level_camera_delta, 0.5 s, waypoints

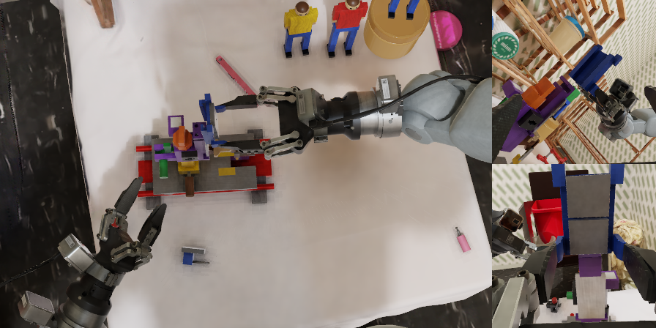R -32 1082 324, -100 5 -7, -7 2 100, 56. L -131 1105 238, 51 -29 81, 41 -74 -53, 99. Camera 1359, 0 97 24, 100 0 0

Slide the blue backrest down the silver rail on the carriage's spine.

R494504503501501503458 L499500501500500500499
